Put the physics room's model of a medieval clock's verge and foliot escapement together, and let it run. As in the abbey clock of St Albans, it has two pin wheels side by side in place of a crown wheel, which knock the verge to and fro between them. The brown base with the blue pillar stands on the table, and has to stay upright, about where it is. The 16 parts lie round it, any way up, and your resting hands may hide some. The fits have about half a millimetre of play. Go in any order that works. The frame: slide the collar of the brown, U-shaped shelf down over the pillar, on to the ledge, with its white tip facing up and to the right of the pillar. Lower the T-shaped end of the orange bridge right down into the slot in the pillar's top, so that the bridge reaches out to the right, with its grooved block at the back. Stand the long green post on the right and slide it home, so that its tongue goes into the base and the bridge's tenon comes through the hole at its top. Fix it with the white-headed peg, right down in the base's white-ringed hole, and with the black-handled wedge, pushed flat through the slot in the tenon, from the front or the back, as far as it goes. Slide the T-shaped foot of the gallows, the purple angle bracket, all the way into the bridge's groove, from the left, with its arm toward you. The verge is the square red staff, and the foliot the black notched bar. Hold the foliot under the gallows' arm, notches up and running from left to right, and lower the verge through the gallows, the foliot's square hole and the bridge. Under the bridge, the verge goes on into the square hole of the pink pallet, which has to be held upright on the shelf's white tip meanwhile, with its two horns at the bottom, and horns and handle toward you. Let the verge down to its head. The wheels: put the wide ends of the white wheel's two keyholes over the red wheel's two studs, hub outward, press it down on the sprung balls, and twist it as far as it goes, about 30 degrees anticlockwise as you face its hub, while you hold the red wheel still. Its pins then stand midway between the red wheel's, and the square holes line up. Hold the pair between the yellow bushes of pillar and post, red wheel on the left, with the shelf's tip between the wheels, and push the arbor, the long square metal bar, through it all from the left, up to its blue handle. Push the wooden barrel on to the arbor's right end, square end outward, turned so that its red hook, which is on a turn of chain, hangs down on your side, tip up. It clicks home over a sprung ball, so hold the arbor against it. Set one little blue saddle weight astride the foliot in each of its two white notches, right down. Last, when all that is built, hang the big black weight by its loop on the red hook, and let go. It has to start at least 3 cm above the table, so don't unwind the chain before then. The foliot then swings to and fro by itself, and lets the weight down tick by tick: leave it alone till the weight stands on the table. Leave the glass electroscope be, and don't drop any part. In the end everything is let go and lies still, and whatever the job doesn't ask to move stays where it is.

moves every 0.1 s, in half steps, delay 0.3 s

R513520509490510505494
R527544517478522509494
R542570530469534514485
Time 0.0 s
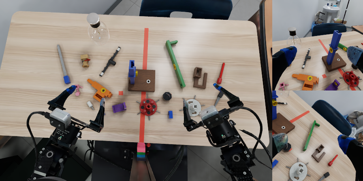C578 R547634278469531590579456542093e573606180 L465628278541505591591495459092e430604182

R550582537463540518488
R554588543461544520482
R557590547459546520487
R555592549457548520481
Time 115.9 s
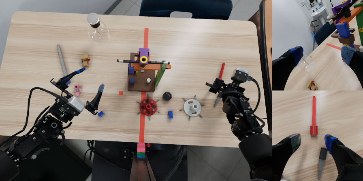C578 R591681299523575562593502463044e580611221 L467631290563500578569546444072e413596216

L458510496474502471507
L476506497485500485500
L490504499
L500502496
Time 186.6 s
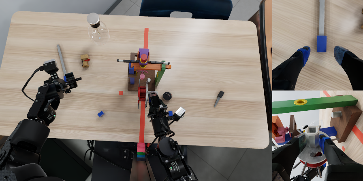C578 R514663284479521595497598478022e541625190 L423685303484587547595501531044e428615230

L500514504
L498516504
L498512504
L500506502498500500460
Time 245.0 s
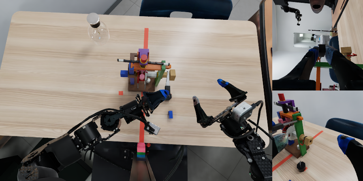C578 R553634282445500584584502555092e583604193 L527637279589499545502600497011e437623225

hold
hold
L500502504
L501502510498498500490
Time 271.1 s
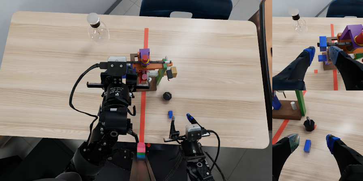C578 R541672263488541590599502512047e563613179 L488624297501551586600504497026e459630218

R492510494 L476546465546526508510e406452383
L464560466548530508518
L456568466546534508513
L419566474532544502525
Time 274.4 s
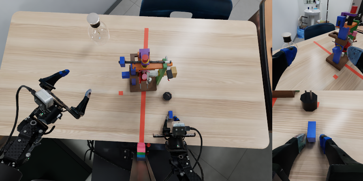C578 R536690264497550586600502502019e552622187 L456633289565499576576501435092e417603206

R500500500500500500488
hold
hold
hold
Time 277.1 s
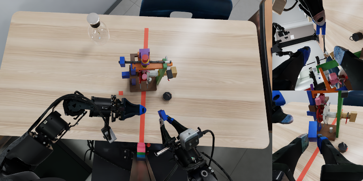C578 R520643260452522585587520545014e572604177 L508637264595531496470594517043e425614224

R502494502 L504500504
R502494502 L502502504
R500496500
hold
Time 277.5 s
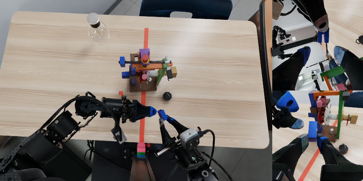C578 R520642260451522584587520545014e572604178 L514637263595531495471594519043e428617226

hold
hold
hold
hold
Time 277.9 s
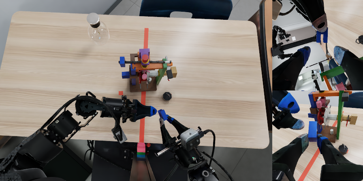C578 R520642260451521585587520545014e573604178 L514637263595531496471594519043e429617226

L510504499502502500500
L518506501
L518504499
L516502499
L514504499e503498516
L514504499e501496518
L512504499
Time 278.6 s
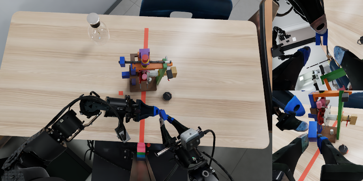C578 R520641260451521585587520545014e573604178 L517639263595531495471593521043e430618227

L512504501
L514504501
L510502499500502500460
L504500500500502500460e499496510
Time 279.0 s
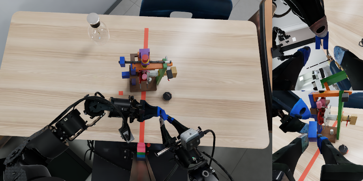C578 R520641260451521585587520545014e573604178 L520639263595531495471593520043e431618229

L500500500500500500472e494494508
L498502498498500500478
L498500498498500500478
L498500498500500500478
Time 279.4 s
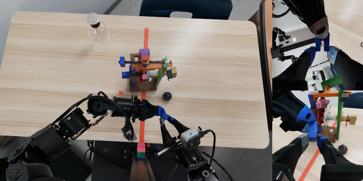C578 R520641260451521585587520545014e573604178 L522640263595531495471593521023e432618230

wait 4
R502498500500500500514
R502500500
hold
R502506498498500498495
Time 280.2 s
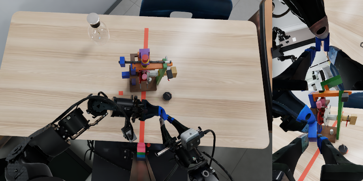C578 R520641260451521585587520545015e573604178 L521640263595531495471594520023e432618230

R502504498
R502504498 Le496494508
R500504498500500500504 Le496494508
R500502500
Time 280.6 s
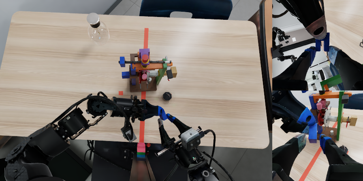C578 R520641260451520585587520546023e573604178 L521640263595531495471593520023e432618230

hold
hold
hold
hold
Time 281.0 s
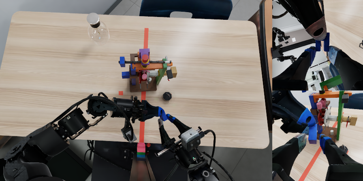C578 R520641260451520585587520546024e573603178 L521640263595531495471593520023e431617231

R506498492
R511496483
R522492463
R531488448
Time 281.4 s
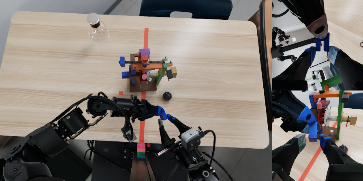C578 R520641260451520585587520546024e573603177 L521640263595531495471593520023e431617231

R527492447508502506506 L474500501490498495490
R520496455517504511506 L448500503479496489490e469478488
R513508471514502509505 L422512508461490486490
R505506486513502509500 L412518505447486481490
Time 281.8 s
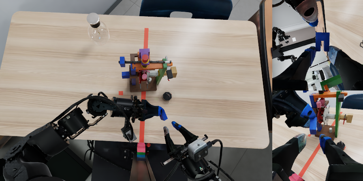C578 R524639253451517586587519546025e575597175 L521639263596529495473594520023e430617231

R496502502519502513500 L432518506445484479490
R491500514525504515500 L456518500447486481490
R484498533516504509500 L480512497457492482490
R476496545508502506500 L492510496467494486490
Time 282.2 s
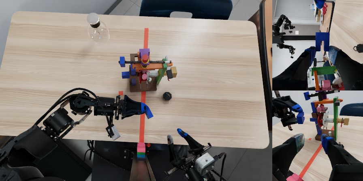C578 R527638248452501588586520547031e573598174 L506639265599511496489598487023e425613227

R484490531 L502508496469494486490
R491490513 L504506494467494486490
R496496502 L514506493457492480490
R496496502 L524506493449490475490
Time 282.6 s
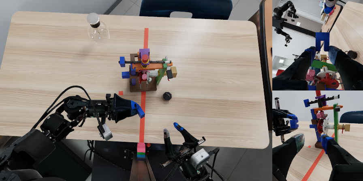C578 R525639254454493588586520547031e570604175 L503640265600500500500594465023e426614225

R496496502 L555508487447490473490
R496496502 L581506484447490473490
R496496502 L581504484459494478490
L571500484471496481490
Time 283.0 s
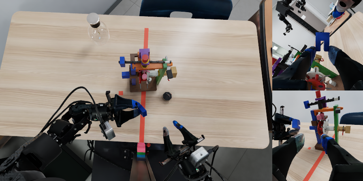C578 R524638254454492588586520547031e569605176 L506640266599487509516578440023e429618223

L540502490486498491490
L518500491494502496490
L504502494
L502502496
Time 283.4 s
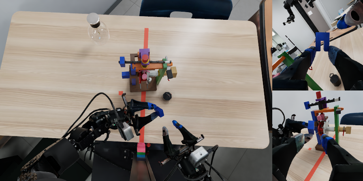C578 R524638255454492588586520547031e569605176 L519641264596478519528559424023e437624221

L502502496
L502502496
L502502496
hold
R495500510498502500500
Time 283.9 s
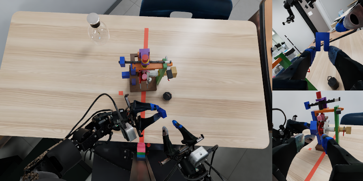C578 R524638255454492588586521547031e569605176 L520641264596478519528557423023e439624221

R491500518
R493496516500504502500
R497496516
R495498514
R495498514
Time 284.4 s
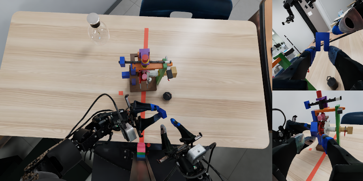C578 R522638256454493588586521547031e568606176 L521642263596478519528557423023e439624221

R495498514
R495498516
R497498516
R499498510
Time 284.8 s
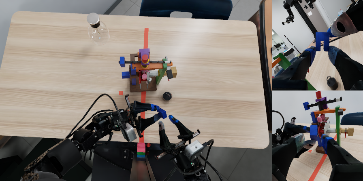C578 R521638259455492589586522546031e567608177 L521642263596478519528557423023e439624221

R500500504500502500470
R502500502498502500470
R502500500498502500483
R502500500500500500488
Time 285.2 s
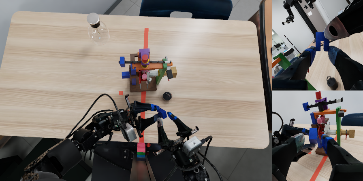C578 R520637261455492589586521546024e566609178 L521642263596478519528557423023e439624221

R502500500500500500488
R502502500500500500488
hold
hold
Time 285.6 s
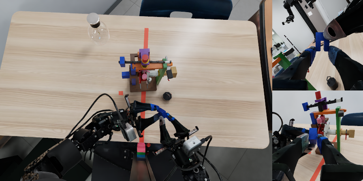C578 R520637261455493589586522545014e566609178 L521642263596478519528557423023e439624221

hold
hold
L500500500500500500514
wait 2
L500500500500500498494
hold
L500500502498500500504
L500500502500500500505
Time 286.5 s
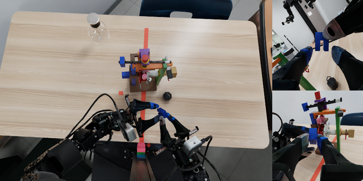C578 R520637262456492589587522545014e566609178 L521641263596477518528557423033e439625221

hold
hold
hold
hold
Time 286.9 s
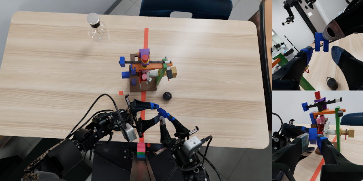C578 R520637261456493589587522545014e566609178 L521642263596477518528557423035e439625221

L490502499
L480504497
L458508494
L439516491
R500524502490504493490 L426516500494492502506
R500548502481508485490 L420510510488488503506
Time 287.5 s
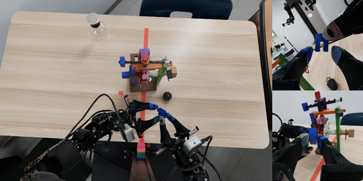C578 R520637261455493589587522545014e566610178 L518641262595475517529557423034e437624220

R500568502473512479490 L405496531476478499515
R498576504469514480490 L392486548466470498512
R496564504475512483490 L383482554462466496519
R496546504481510487490 L379482554462466496514
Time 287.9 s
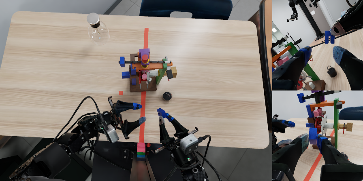C578 R520646262459507591590518539014e565610177 L503642265593476528536549421045e430619217

R496544502481508489490 L379480554462466498520
R496546502481508487490 L381480554462468498513
R498556504477510483490 L392480548466472498517
R498562504475514483490 L402482543468474498511
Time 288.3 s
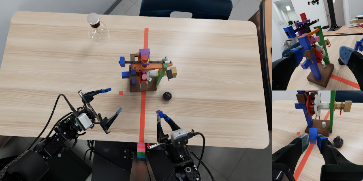C578 R520657263468526591595513530014e560613178 L479637278581482557559523423070e421610212

R496548504481510489490 L424486532474480499511
R494532502488506493490 L443490523480486501506
R498534502490506493490 L473494511490494501500
R496546502490506493490 L492498502
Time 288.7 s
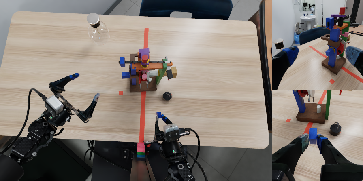C578 R520668263477542588597507522014e557616179 L461634286568493573573505432088e415601211

R496554502492504496490
R496554502
R498544500
R500534500
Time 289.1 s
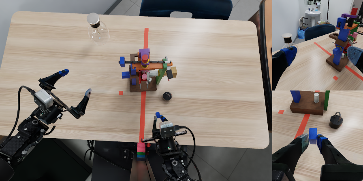C578 R520676263483549586598503518014e553619181 L456633289564497576576501436092e413597211

R500524502
R500522502
R498512502
R500506500
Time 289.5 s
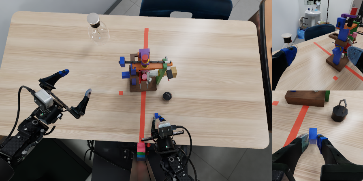C578 R520683263483550585598503518014e550621184 L456633289565497576576501435092e413597211

hold
hold
R500500500500500500514
R502500502
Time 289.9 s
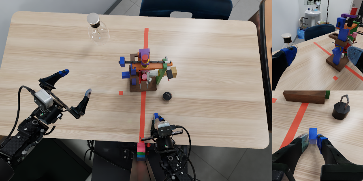C578 R520686263483550585598503518014e549622186 L456633289565497576576501435092e413597211

R502500500500500500506
hold
R502502498500500500505 L518512493496506508500
R502502498498500500507 L535524486491510516500
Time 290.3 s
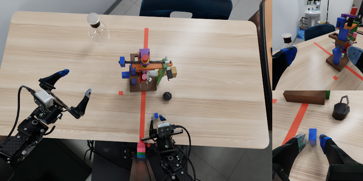C578 R520685264482549585598503518025e549622186 L456633289565497576576501435092e413597211

R502496494498500500508 L559536477487514523492
R503486490500500500505 L575544472485520529492
R507466478 L590552465482524533488
R508454468 L598552467482524535492
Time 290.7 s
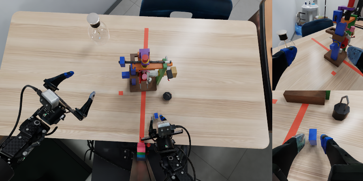C578 R520685264482549585598503518029e550622185 L460637287568507573573504432090e413596212

R521438471506494502507 L608550464480526533488
R533430476512490503507 L610548466480526531492
R560416489520482507519 L611546468482526531489
R574404496529476511516 L613546470482528531492
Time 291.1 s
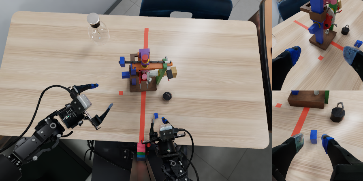C578 R521676260481547586598504520035e555617180 L479653277572542555556511418074e415601214

R585402520532474506523 L617544470481528529489
R580406536530476506515 L621542472483528529492
R575410560530478506520 L611540476483524527491
R572416574528478505513 L601534479485522523494
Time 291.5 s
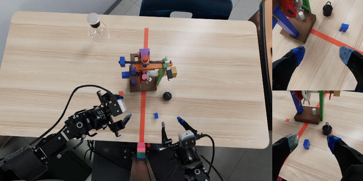C578 R532661260468531589595507532056e567609178 L494665270566567535539509408061e423612218

R566426581524482503516 L581524486489518519494e586538534
R562432581524484503510 L567516488491514513500e573526524
R547448564520488503510 L544504496496506504500
R541458552514494501506 L522496501
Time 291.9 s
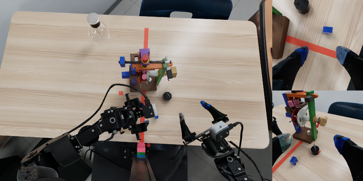C578 R547642272451510587587506549082e580603186 L513676263551585513521502402049e439624226

R522476529508496500500 L508496502
R511488513 L504498502
R502498502 L504498502
L504498502
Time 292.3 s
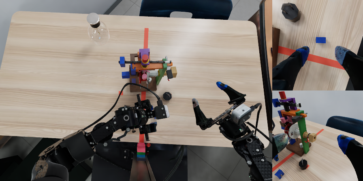C578 R554634282445500584584503555092e583603193 L518676262550586510519501402047e446626228

L504498502
hold
hold
hold
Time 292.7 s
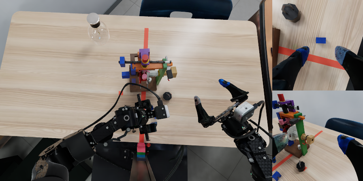C578 R554634282445500584584502555092e584603194 L518676262550586510518501402047e447626229

hold
L504518502
L508532504
L508530500500502500500
L508522500
L508520502
L508518500
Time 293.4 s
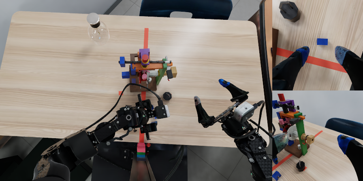C578 R554634282445500584584502555092e584603194 L519680263550586511519501402047e448627229

L508514500
L508514500
L506514500
L506514500
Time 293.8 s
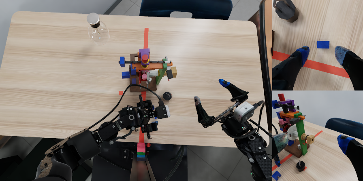C578 R554634282445500584584502555092e584603194 L520684263550586511518502402047e450627229

L504510500
L502506500500502500460
L502500500500502500460
L502500500500502500467
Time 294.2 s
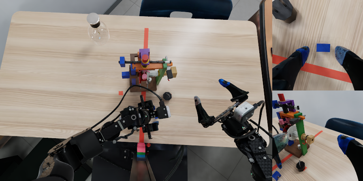C578 R554634282445500584584502555092e584603194 L521687263550586511518502402047e451627230

L502498500500500500478
L502498500500500500478
L502498500500500500478
hold
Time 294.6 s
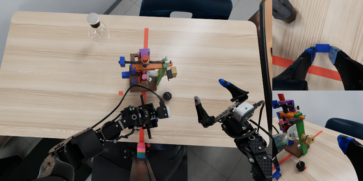C578 R554634282445500584584502555092e584603194 L521687263550586511518502402023e451627230

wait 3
L496476498
L490454499
L492432498
L484428497
L491404488500502498490
L495386484500504498490
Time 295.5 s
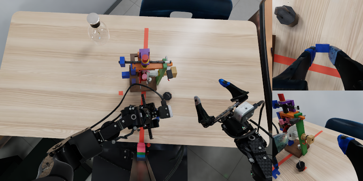C578 R554634282445500584584502555092e584603194 L520679263549587510517502402023e450627230

L504372502504506494490
L509364524506508492490
L508378546506508494490
L513392553506508494490
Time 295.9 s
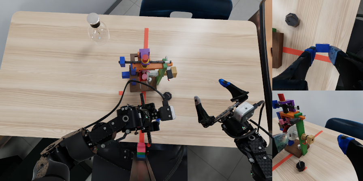C578 R554634282445500584584502555092e584603194 L519659259550587506514499401023e448625233

L509418550506504496490e502454578
L508438544506502496490e492450569
L498450544506504500490
L496450548504502502490
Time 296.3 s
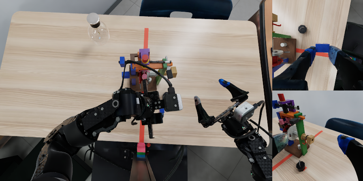C578 R554634282445500584584502555092e584603194 L521641265553585504509499400023e451622242

L503432566504504498490
L510416582504508496490e508420570
L511424606506506496490e514412567
L510438622506504498490
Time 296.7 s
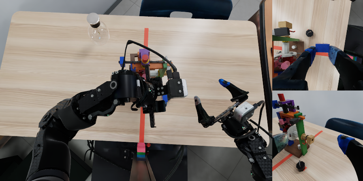C578 R554634282445500584584502555092e584603194 L522631273554584502505499400023e451613253

L507466604502502498490
L508480582502502498490
L506504546e507464516
L505520522e492474508
